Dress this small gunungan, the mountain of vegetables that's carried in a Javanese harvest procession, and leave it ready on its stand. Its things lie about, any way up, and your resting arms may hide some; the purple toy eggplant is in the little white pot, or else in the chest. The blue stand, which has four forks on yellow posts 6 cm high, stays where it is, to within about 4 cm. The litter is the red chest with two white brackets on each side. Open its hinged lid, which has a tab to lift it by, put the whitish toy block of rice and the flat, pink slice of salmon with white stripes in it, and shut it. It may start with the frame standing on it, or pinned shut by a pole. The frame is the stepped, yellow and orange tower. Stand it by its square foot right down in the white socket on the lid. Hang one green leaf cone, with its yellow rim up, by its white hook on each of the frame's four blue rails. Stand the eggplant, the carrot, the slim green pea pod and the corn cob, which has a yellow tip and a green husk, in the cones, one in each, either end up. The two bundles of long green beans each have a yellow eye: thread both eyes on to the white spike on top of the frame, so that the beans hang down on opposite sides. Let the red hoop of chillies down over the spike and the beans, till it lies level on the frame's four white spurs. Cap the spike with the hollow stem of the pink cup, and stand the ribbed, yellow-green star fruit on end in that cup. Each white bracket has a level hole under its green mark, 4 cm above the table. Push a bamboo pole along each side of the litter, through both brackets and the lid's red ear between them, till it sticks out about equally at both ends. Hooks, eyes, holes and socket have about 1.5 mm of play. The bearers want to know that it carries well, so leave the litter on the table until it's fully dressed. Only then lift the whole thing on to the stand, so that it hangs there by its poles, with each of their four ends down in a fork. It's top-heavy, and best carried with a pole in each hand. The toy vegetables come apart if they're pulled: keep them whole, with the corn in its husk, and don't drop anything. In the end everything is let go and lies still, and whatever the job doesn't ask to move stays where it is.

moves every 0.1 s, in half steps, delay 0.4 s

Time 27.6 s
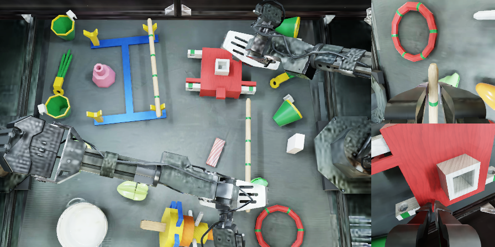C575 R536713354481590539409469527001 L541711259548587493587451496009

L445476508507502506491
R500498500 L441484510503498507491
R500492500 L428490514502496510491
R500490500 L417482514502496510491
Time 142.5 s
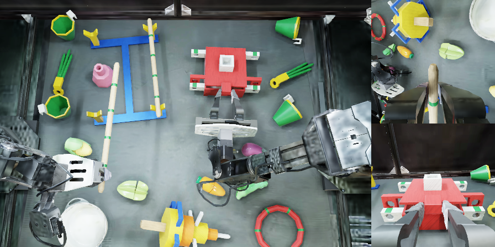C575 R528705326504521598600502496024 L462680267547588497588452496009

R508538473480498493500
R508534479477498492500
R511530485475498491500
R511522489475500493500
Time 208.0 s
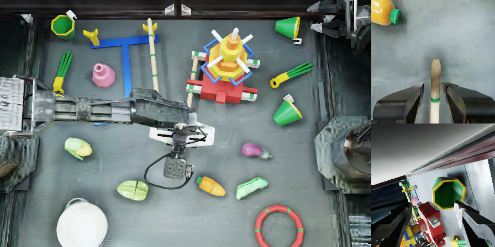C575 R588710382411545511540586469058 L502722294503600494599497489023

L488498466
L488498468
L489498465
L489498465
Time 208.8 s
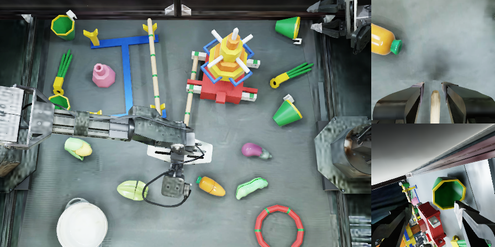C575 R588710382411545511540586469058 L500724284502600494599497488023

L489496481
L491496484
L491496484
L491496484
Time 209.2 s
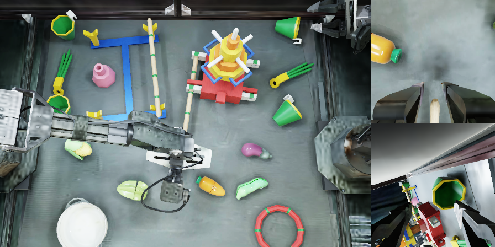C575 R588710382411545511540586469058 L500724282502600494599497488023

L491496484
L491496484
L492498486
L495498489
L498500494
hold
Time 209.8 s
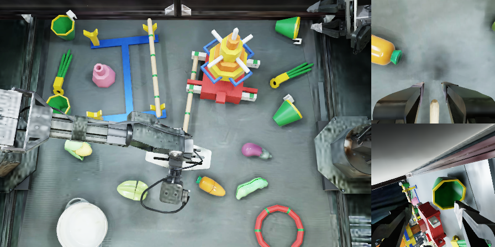C575 R588710382411545511540586469058 L500724281502600494599497488023

L497500499498500501482
L497500499498500501482
L498500501498500501492
hold
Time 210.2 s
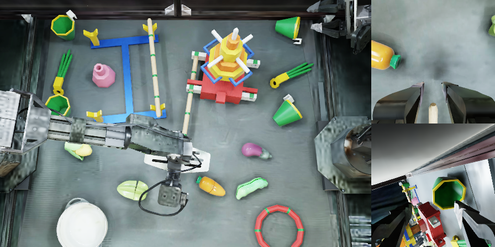C575 R588710382411545511540586469058 L499724280502600494599497487023

hold
hold
hold
hold
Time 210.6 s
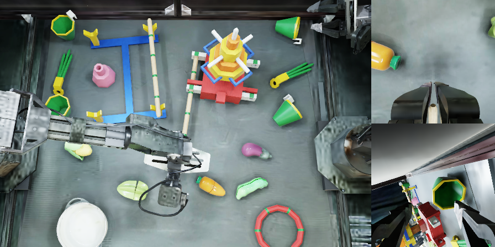C575 R588710382411545511540586469058 L499724280502600494599498488002

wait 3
L502500519
L504500535
L506500550
L509500557
L512500558
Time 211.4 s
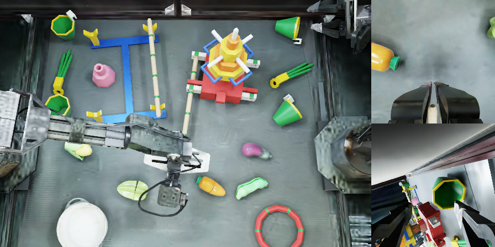C575 R588710382411545511540586469058 L499724280501600493599498487002

L515502561
L514506557
L513508555
L512510538
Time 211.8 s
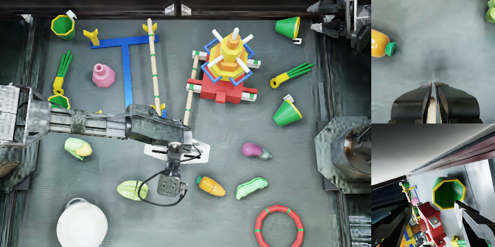C575 R588710382411545511540586469058 L499723287501600493599498486002

L511510536
L511510535
L509510535
L507508527
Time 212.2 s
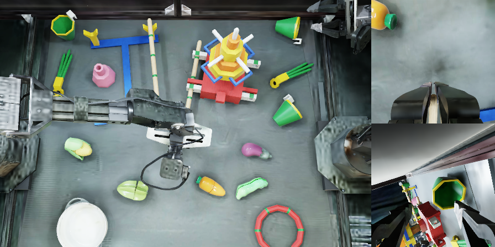C575 R588710382411545511540586469058 L500722295502600493599497487002

L508510525
L509510522
L508510525
L508508525
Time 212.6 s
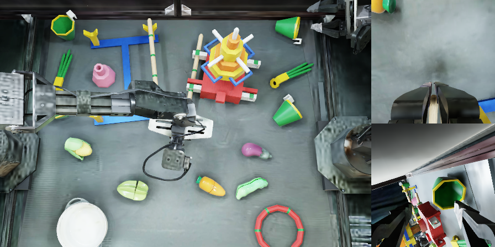C575 R588710382411545511540586469058 L501722300502600493599497487002

L508508525
L508510523
L506510519
L506508513
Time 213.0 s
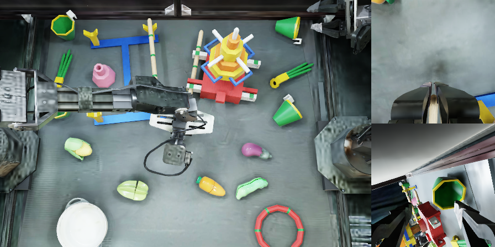C575 R588710382411545511540586469058 L501722303502600493599497487002

L506510508
L506510508
L505510507
L506508508
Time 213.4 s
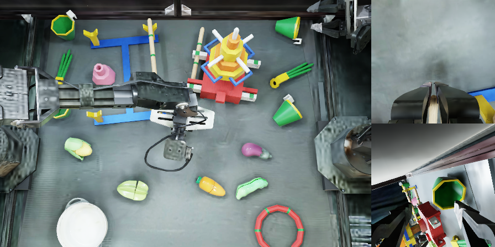C575 R588710382411545511540586469058 L502722305502600493599497487002

L506508508
L506508508
L506510508
L506510508
L506510508
L506510508
L506508508
L506508513
L505506517
L503504518
L502504510
L502504506
L503502501
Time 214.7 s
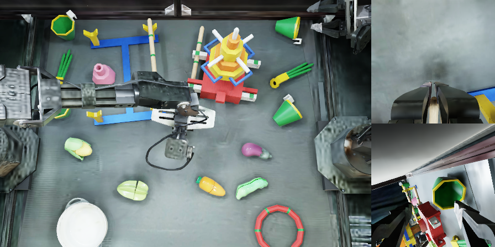C575 R588710382411545511540586469058 L502723306502600493599497487002

L503502501
L503502501
L503502501
L503502501
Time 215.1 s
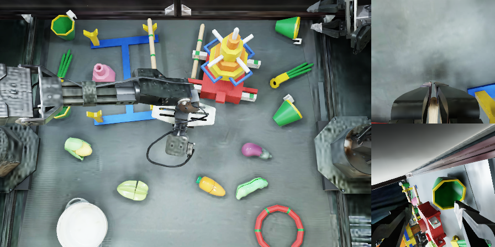C575 R588710382411545511540586469058 L503723307502600493599497487002

hold
hold
hold
R499502498500500500463
R500500500500500500463
R500500500500500500476
R500500500500500500495
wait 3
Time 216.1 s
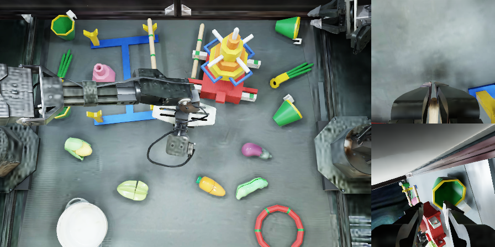C575 R588710382411545511540586469021 L503723307502600493599497487002

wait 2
R496502500
R490506502
R480512504
R471516504
R471518499
R475520498
R480518498
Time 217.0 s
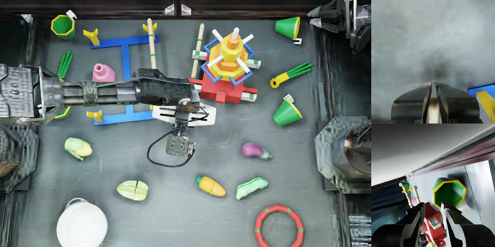C575 R587710383412545512540586470021 L503723307502600493599497487002

R483518496
R485518496
R484518494
R489516494
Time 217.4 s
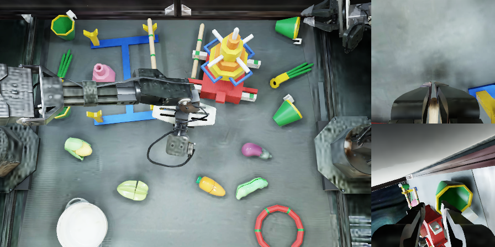C575 R583711384412545513540587471021 L503723307502600493599497487002

R489516494
R487514495
R489514494
R492512492
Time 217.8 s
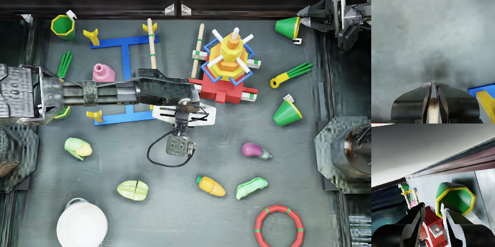C575 R581712385412545512540587471021 L503723307502600493599497487002

R497512493
R498512494
R495510493
R498510494
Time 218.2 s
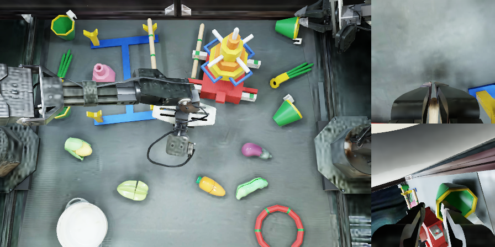C575 R580713385412545512540587471021 L503723307502600493599497487002

R497512493
R497512493
R498510494
R498510494
R498510494
R497512493
R497512493
R498508496
R498506494
R498506494
R498506496
R498506496
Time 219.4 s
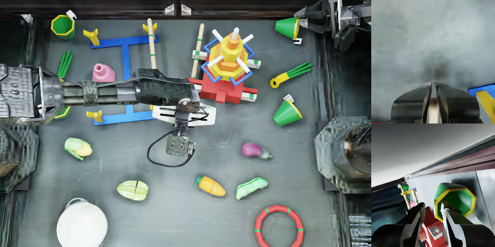C575 R580714384412545512540587470021 L503723307502600493599497487002

R498506494
R498506494
R498506496
R498506496
R498506494
R498506494
R498506496
R498506496
R498506494
R498506494
R498506496
R498506496
R498506494
R498506494
R498506496
R498506496
R498506494
R498506494
R498506496
R498506496
R498506494
R498506494
R498506496
R498506496
R498506494
R497508493496498502500
R497510493
R497510493
R497508493
R496506495
R496506495
R497506493
R497506493
R498506494
R498506494
R498506494
R498506494
R498506494
R498506494
R498504496
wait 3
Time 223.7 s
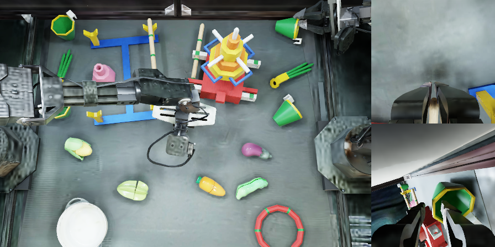C575 R579715384411545511540586469021 L503723307502600493599497487002

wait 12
R500500500499498498479
R501500502500500500479
R500500500498500501492
hold
hold
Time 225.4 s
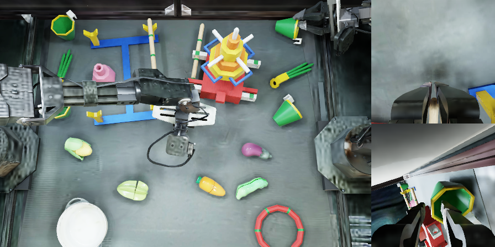C575 R579715383411545511540586469009 L503723307502600493599497487002

hold
hold
hold
hold
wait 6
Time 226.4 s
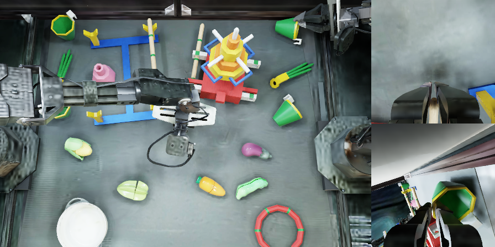C575 R579714383411544511539587468003 L503723307502600493599497487002

hold
R500480500
R500460500
R500444500
R498428505506500499498
R497444508507500501498
R498462510509500501498
R497474508507500501498
R498476510508500503498
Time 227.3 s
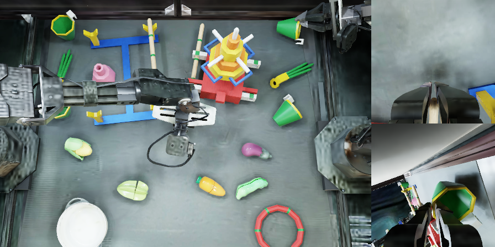C575 R579710382412546509541585465003 L503723307502600493599497487002

R498476510508500503498
R498476510508500503498
R498478512507500501498
R498478512507500501498
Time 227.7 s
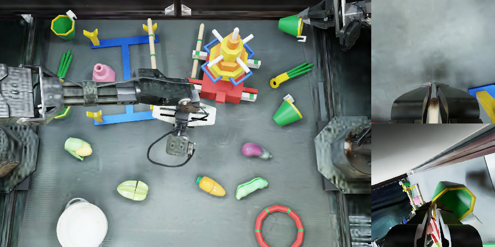C575 R579708382412546509541585466003 L503723307502600493599497487002

R498478512508500503498
R498478510508500503498
R498478510508502503498
R498480510507502501498
R498480510507502501498
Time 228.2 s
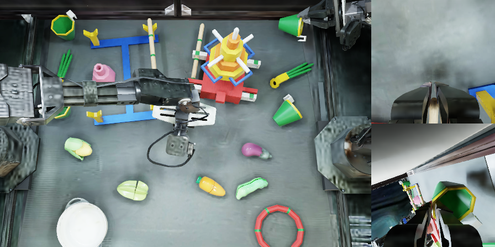C575 R579708382412546508541585466003 L503723307502600493599497487002

R498478510508500503498
R497478508508500503498
R497478508507500501498
R498480510507502501498
R498480510508502503498
R498478510508502503498
R497478508508500503498
R497478508507500501498
R497478508507500501498
R499478507507500501498
R487466495518488506498 L500498496502500499519
R478454479527476508498 L499498492502500499519
R471446467533468512498 L496488486500500500511
R468446461533466512498 L495474478
R471448458534466514498 L493456479
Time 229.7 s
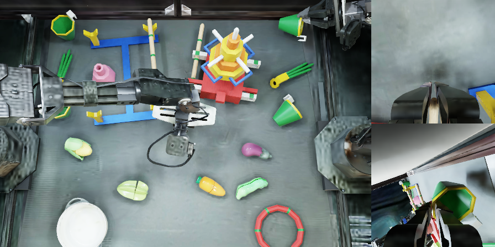C575 R579707382411546508541585468003 L503723307502600493599497487009

R472450455534468514498 L494440481
R474452455532468514498 L497442488
R476454454532468514498 L502444495
R476456454532468514498 L500440511499492492500
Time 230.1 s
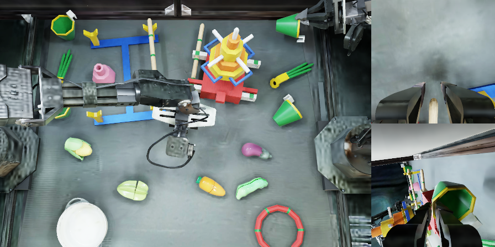C575 R574701376409540497540591493003 L502721306501600493599498487020

R478458453535468515498 L495438524496486491500
R481462456532470514498 L486432543494478487500
R484466459528474514498 L475432559492474486500
R486470467523478512498 L471440554493474488500
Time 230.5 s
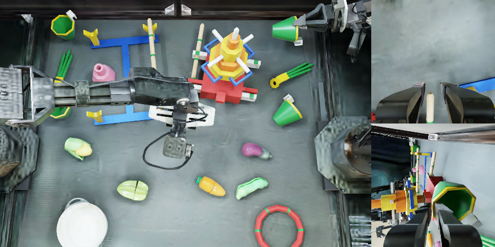C575 R571695368408535485533593516003 L501714305500600493599499488020

R488474468523480512498 L466446552493474488500
R488476468524480511498 L461448551491474489500
R488476468524480511498 L459450552491472489500
R488478468524480511498 L452454555492470491500
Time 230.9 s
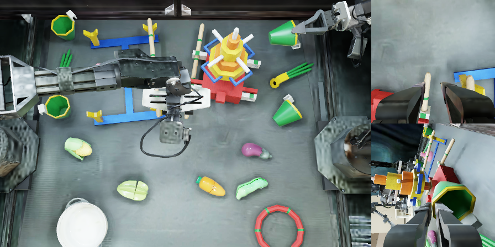C575 R568692361409532475522591535003 L498704313508599490600492501020

R489478465525478513498 L447456553491470489500
R490480467525480513498 L448462551491472489500
R490482467525480513498 L443470549492470491500
R492482466525478513498 L436476549490468491500
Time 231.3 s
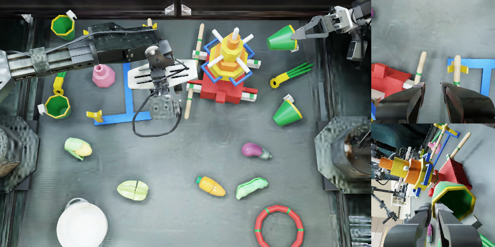C575 R567690355411531467513587548003 L492696322516598488598486517020

R493484468523480512498 L439480546491470493500
R493486468523480512498 L436486545491470493500
R493488468525478513498 L431492543489470494500
R494490470524480511498 L434496539491470493500
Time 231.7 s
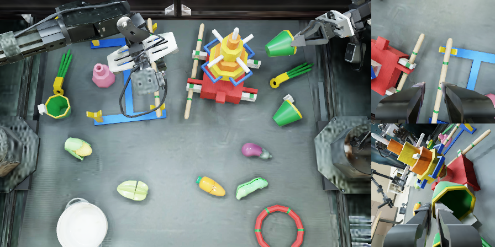C575 R566689350414531460501580560003 L482690330524596486592482533020

R496490469524480511498 L432502540491470493500
R496492471525478513498 L431508538491470495500
R496492471523478514498 L431512538489470496500
R498494470523478512498 L429514537489470496500
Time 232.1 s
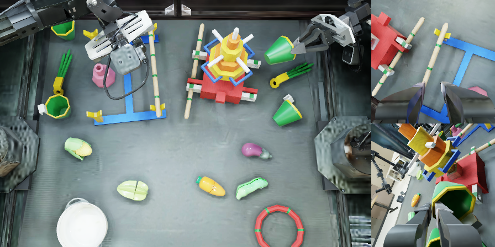C575 R565689345418532453489572569003 L471688339530594486584481550020

R499496472523478512498 L429518537489470496500
R499496472524480511498 L430520534492470497500
R500496474523480512498 L430524534492470497500
R502498473523478512498 L430524534492470497500
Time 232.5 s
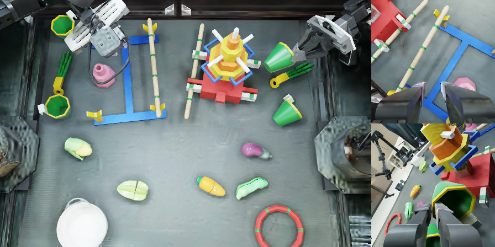C575 R566690340423534447476562575003 L460689346535593487574481565020

R502498475523478512498 L430526534492470497500
R502498475523478514498 L427528533494470496500
R503498477523478514498 L427530533494470496500
R504498479523478512498 L431530532494470496500
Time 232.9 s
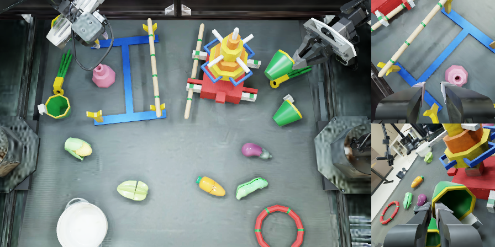C575 R566691335428538441463551578003 L447692352538592490560483578020

R506500478523476512498 L431530532494470496500
R508500479523474514498 L430532530493470494500
R507498482521476513498 L436530528495472493500
R508498483523476514498 L434532524494468492500
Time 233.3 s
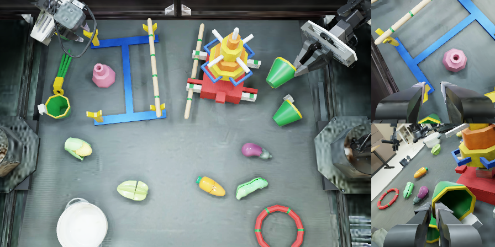C575 R568692331434541437450540577003 L435696359542591495545484588020

R511500485526472515498 L433536522492466491500
R506498489521478513498 L444530517492472492500
R508498492522476515498 L449530513492472492500
R510498493527470517498 L450534511493472490500
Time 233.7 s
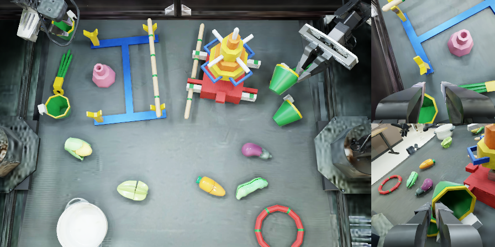C575 R570694328442545432437528573003 L424700364545589501528485595020

R514498498529466518498 L456532508494476492500
R512496503532466519498 L466528506492480492500
R511496506532466519498 L486522497494490496500
R509496511532464519498 L493516494495496498500
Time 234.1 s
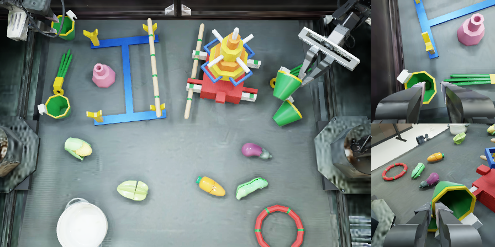C575 R573695326450550429425516564003 L414703368549587508510485598020

R506494515532464519498 L498514494
R505494517530464520498 L498514494
R503494523530464520498 L498512494
R502494525531464522498 L498512494
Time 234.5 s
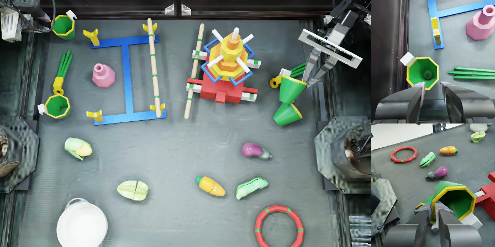C575 R576697325460557428412500548003 L410705370550586511502486599020

R497492528531464522498 L498512494
R495492528531464522498 L498512494
R490492533531464522498 L498512494
R488492533531464522498 L498512494
